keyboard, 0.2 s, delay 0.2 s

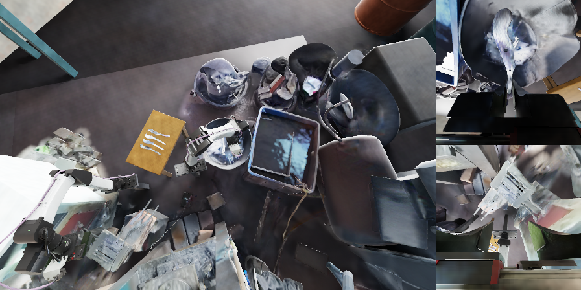R -599 889 -204, 11 88 -46, -97 0 -23, 87. L 90 1166 367, 5 99 -13, -95 0 -31, 11. Camera 1477, 1 96 27, 100 -1 0

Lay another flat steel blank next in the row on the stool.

L> a7 r10 s19 e3 x11
